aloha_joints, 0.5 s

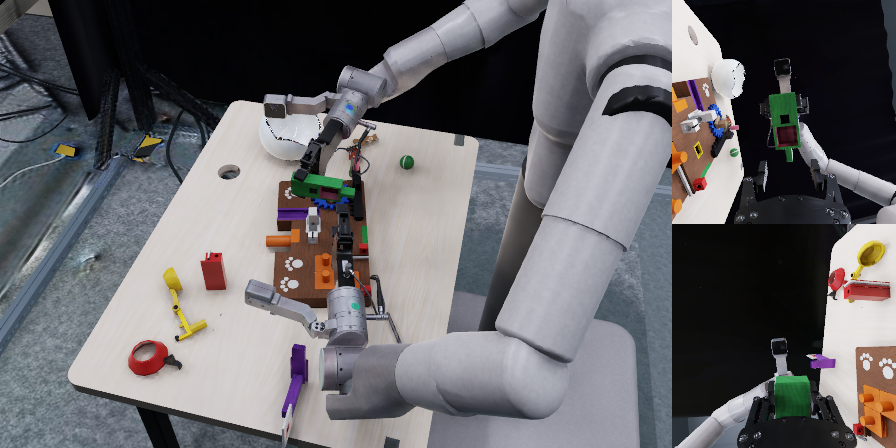R joints 29 26 -55 -68 106 41 26, 426 38 197, 20 97 -13, 5 -14 -99, 40. L joints -22 50 70 -70 -108 25 -65, 344 108 183, 29 -95 12, -14 9 99, 55. Camera 167 853 984, 17 -67 -72, -97 -24 0
[-0.377, 0.875, 1.229, -1.218, -1.882, 0.429, -1.140, 0.78, 0.504, 0.461, -0.967, -1.179, 1.841, 0.717, 0.447, 0.57]

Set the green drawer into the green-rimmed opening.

[-0.323, 0.831, 1.141, -1.223, -1.911, 0.502, -1.082, 0.78, 0.504, 0.461, -0.967, -1.179, 1.841, 0.717, 0.447, 0.00]
